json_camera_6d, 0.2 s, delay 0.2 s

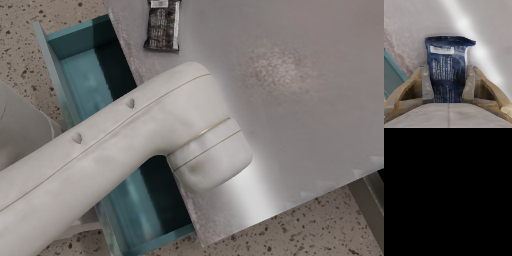R 10 21 636, 4 7 100, 98 17 -5, 50. Camera 625, 0 -30 -95
{"arm": {"position": [0.010, 0.021, 0.636], "rotation": [0.176, -0.983, 0.058, 0.984, 0.174, -0.046], "gripper": 0.050}}

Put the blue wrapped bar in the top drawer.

{"arm": {"position": [0.012, 0.006, 0.593], "rotation": [0.176, -0.983, 0.052, 0.983, 0.173, -0.054], "gripper": 0.009}}
